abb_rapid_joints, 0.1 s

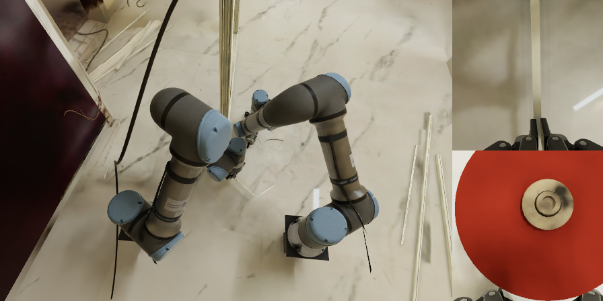R joints -58 -142 -99 -20 81 43, 655 -132 41, 21 -6 -98, -22 -98 1, 59. L joints -123 -126 -130 -13 90 -82, 297 -25 63, 0 0 -100, 75 -66 0, 7. Camera -192 -6 1203, 48 3 -87, 9 -100 2
T_ROB_R: MoveAbsJ [-58.5,-141.6,-99.5,-20.1,81.0,43.5], vmax, fine, tool0;
T_ROB_R: g_MoveTo 59.3;
T_ROB_L: MoveAbsJ [-123.3,-126.4,-130.2,-13.4,90.0,-82.3], vmax, fine, tool0;
T_ROB_L: g_MoveTo 7.1;

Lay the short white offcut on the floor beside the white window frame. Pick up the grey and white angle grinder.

T_ROB_R: MoveAbsJ [-58.3,-134.5,-102.8,-23.6,80.7,44.3], vmax, fine, tool0;
T_ROB_R: g_MoveTo 19.4;
T_ROB_L: MoveAbsJ [-110.3,-121.3,-135.4,-13.3,90.0,-72.3], vmax, fine, tool0;
T_ROB_L: g_MoveTo 0.1;
